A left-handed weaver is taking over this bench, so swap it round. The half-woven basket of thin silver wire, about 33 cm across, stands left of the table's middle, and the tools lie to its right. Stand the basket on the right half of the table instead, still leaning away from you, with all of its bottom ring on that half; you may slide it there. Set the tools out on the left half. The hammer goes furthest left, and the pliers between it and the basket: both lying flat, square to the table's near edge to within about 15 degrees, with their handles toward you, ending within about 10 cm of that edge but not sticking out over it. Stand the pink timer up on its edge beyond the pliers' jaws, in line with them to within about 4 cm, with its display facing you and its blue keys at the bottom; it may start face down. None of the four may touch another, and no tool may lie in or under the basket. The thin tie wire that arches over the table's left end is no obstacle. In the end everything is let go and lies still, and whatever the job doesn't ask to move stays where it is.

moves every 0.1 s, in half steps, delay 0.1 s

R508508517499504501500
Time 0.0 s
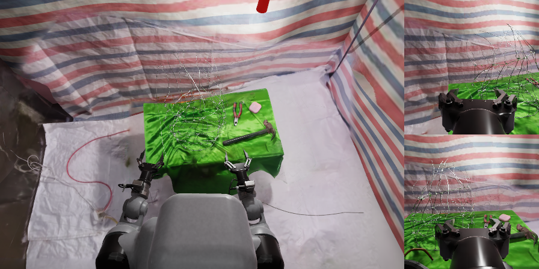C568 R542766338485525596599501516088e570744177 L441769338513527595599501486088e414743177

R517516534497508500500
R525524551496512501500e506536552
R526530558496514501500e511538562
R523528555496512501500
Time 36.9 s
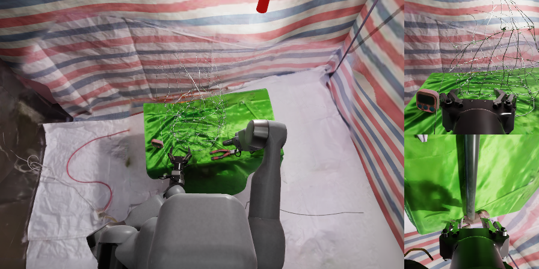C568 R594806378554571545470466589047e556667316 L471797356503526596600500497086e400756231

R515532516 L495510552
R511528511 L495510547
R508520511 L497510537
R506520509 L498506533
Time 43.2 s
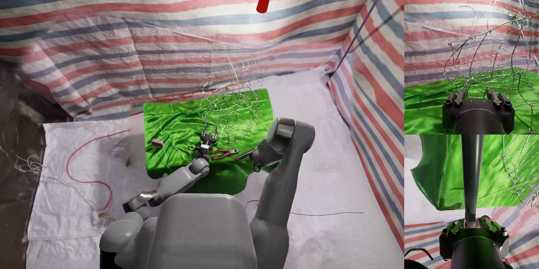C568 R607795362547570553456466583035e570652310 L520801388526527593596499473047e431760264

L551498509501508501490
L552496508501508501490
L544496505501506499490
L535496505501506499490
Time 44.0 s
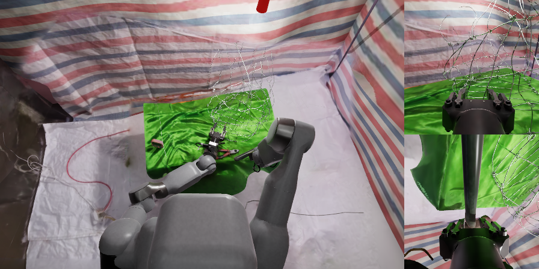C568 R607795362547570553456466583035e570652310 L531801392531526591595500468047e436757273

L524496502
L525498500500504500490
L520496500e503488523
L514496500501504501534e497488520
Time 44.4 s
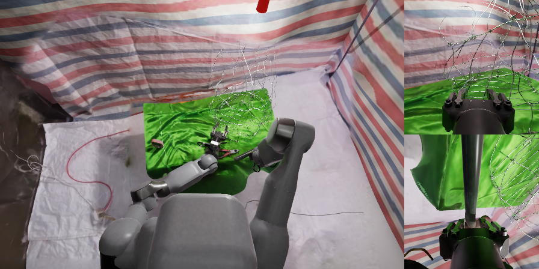C568 R607795362547570553456466583035e570652310 L533801392532527591594499467047e438756275

L511496497501504501534
L507500499501502501530
L506500497500502500512
L506500497
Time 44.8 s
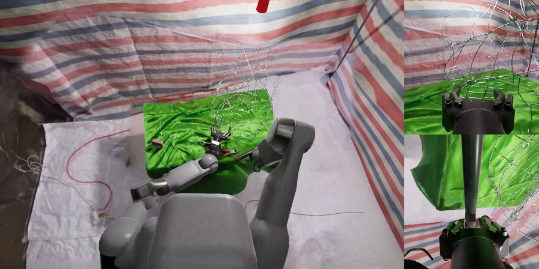C568 R607795362547570553456466583035e570652310 L534801392533526591594500466079e438755277

L506500497
L504500499
L504500499
hold
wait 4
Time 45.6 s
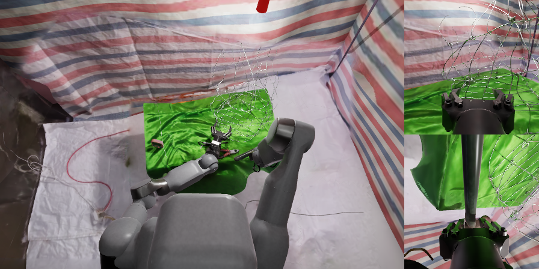C568 R607795362547570553456466583035e570652310 L535800392533526591594500465079e436755276

L493496482
L488490464
L481488443499502501500
L481484432497506503500
L484484440497506503500
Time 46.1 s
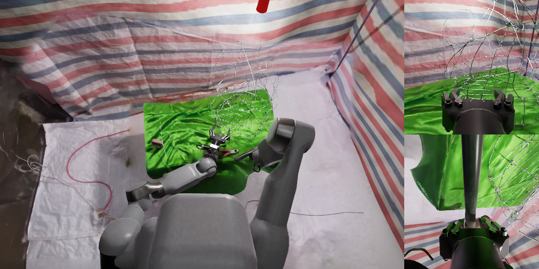C568 R607795362547570553456466583035e570652310 L532798385534527590594501465079e431755274

L489486449494514508500
L491488450490522513500e433476509
L489490463487524515506e433466523
L497486475487528515506
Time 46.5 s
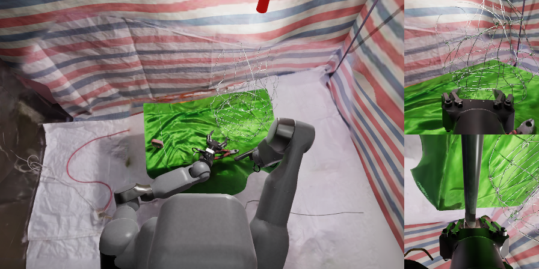C568 R607795362547570553456466583035e570652310 L528798373542538582588506452081e418752274

L503488480487528515506
L497492486487528518500
L499494482486528517500
L496492482487528515500
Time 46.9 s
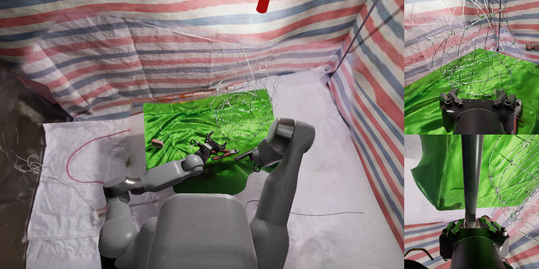C568 R607795362547570553456466583035e570652310 L529797369553553567574509434086e409744280

L496496470487528515500
L493498465488530517500
L495498460487530518500e475436549
L492500463487528518500e482428554
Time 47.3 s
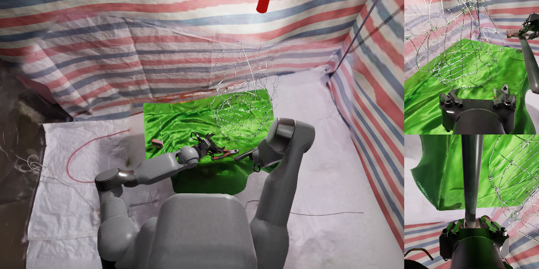C568 R607795362547570553456466583035e570652310 L528798362558564551560509420086e404736286

L496498467487528518500
L495504469487528518500
L495504474487528518500e511424557
L496506476488528520500e522414562
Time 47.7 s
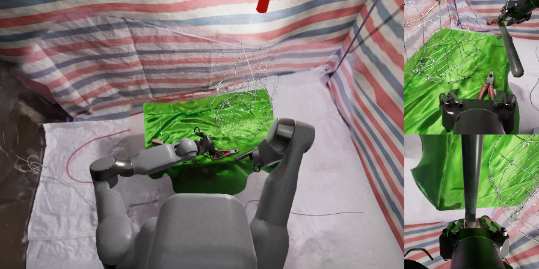C568 R607795362547570553456466583035e570652310 L528799352557577528538505408086e404722297

L495506483490526521500
L496510484490522518500
L499508493494514511500
L500510500497506506500e522454529
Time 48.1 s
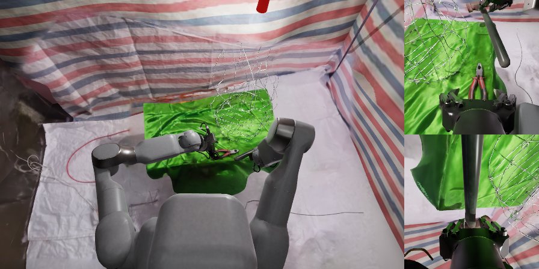C568 R607795362547570553456466583035e570652310 L527800349551585513523502403086e409710306

L501514499497504503500e522452526
L500516503500504506500
L501516501499504504500
L506516497e524472516
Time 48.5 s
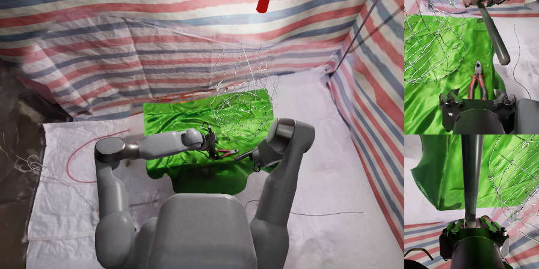C568 R607795362547570553456466583035e570652310 L528803348550586510520500402086e413703310

L503512500500502503500e522462517
L497506503
hold
hold
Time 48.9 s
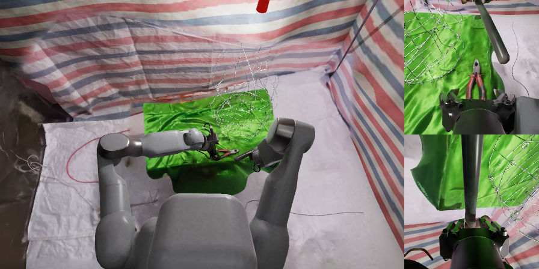C568 R607795362547570553456466583035e570652310 L528805348549587509519500402086e416700312

hold
hold
L506524503501502499490
L510548504501504499490
L507560499499502501493
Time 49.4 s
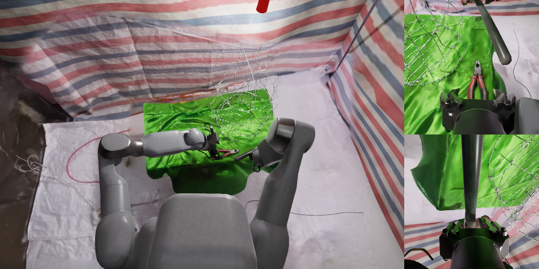C568 R607795362547570553456466583035e570652310 L530808349550586510518501402079e418701312

L506556497e531512506
L506540500e527502507
L500530500
L499514504500500500460
